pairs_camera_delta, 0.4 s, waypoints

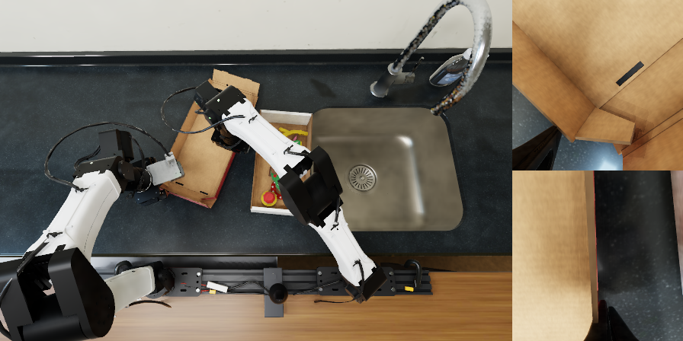R -59 -69 798, 1 26 97, 94 34 -10, 2. L -268 33 761, 13 10 99, 34 93 -14, 66. Camera 780, -1 -26 -96

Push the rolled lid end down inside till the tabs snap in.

R: rotation rx=+0.1 ry=-0.5 rz=+0.8 grip=-2 | L: position x=+9 y=+8 z=+2 rotation rx=-1.3 ry=+2.5 rz=+0.0 grip=+1
